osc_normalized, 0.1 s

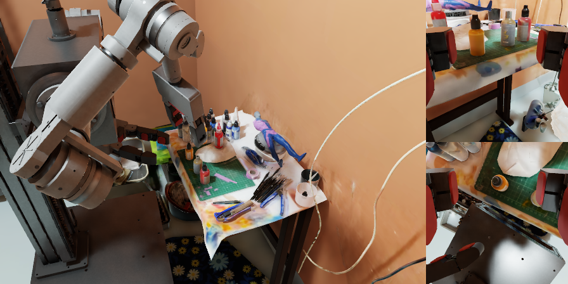R 323 75 157, 17 33 -93, 48 -85 -21, 106. L 215 126 59, 84 -53 -8, -53 -85 -4, 106. Camera 139 -895 884, 22 75 -62, 96 -27 0

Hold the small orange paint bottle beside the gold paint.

[0.000, -0.005, 0.019, -0.005, 0.029, -0.104, -1.00, 0.078, 0.038, -0.008, 0.010, -0.006, -0.004, -1.00]
